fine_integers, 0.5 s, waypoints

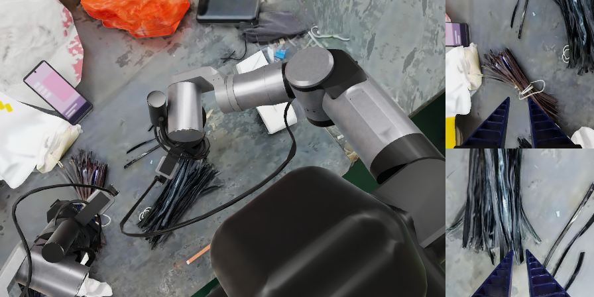R 354 -17 32, -11 22 -97, 90 44 0, 21. L 358 236 135, 33 -23 -91, -94 -17 -30, 29. Camera 145 20 1173, 14 -10 -99, -60 -80 0
35446,-1654,3193,-15405,-24827,-1893,2107,35848,23575,13521,-22802,19994,-6387,2899

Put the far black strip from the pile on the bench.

36677,-3271,2527,-15342,-24933,-1793,2106,35856,23585,13519,-22797,20002,-6379,2960
